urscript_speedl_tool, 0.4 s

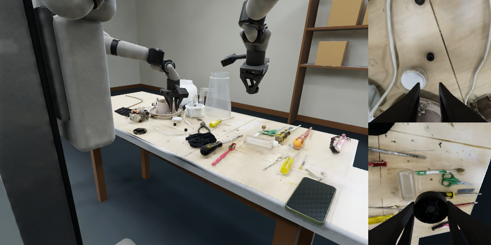R 235 131 723, 11 95 29, 52 -30 80, 41. L -46 263 917, 0 100 0, -90 0 -44, 24. Camera 337, 0 34 94, 100 0 0

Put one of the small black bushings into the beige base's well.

speedl(in_tool([0.000, 0.000, 0.000, 0.00, 0.00, 0.00]), a=5) # right
rq_move(169) # right
speedl(in_tool([0.014, 0.000, 0.049, 0.00, 0.00, 0.00]), a=5) # left
rq_move(187) # left
